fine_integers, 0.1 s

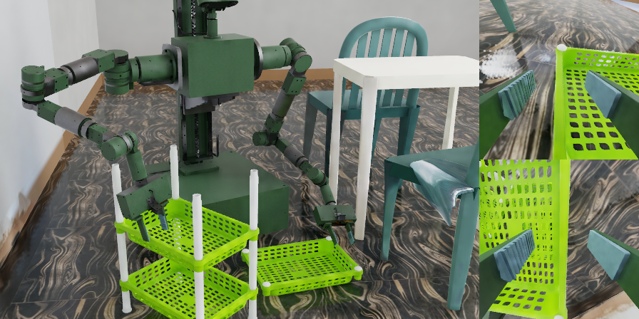R 511 -437 358, 12 17 -98, 37 -92 -11, 68. L 446 325 100, 83 -22 -52, -20 -97 11, 66. Camera 1907 -905 1111, -83 44 -34, 47 88 0
51099,-43734,35762,-29367,-5454,-2315,6779,44626,32544,9970,25776,-1806,14284,6555

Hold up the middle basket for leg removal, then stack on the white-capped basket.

51003,-43807,34579,-29354,-5406,-2286,6640,44629,32523,9977,25772,-1814,14290,6568
